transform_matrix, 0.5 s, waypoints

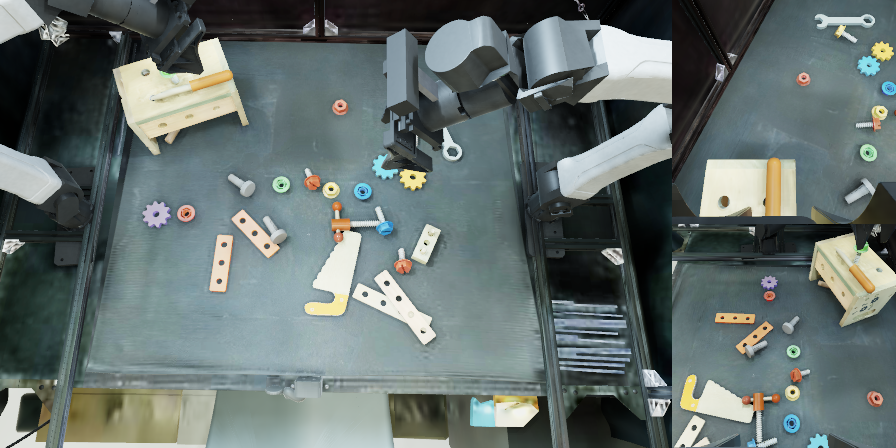R 18 -123 261, 5 74 -67, 100 -5 2, 73. L 197 191 225, 23 -59 -78, -94 -35 -1, 51. Camera -300 -29 862, 31 -2 -95, -2 -100 1
right matrix: 0.018 0.999 0.051 0.018 0.674 -0.049 0.737 -0.123 0.738 0.021 -0.674 0.261; gripper: 0.073
left matrix: 0.261 -0.938 0.228 0.197 -0.733 -0.346 -0.586 0.191 0.628 -0.014 -0.778 0.225; gripper: 0.051

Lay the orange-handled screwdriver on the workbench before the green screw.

right matrix: 0.018 0.999 0.051 0.018 0.675 -0.050 0.736 -0.123 0.738 0.021 -0.675 0.261
left matrix: 0.269 -0.940 0.211 0.192 -0.733 -0.341 -0.588 0.188 0.625 0.004 -0.781 0.226; gripper: 0.052
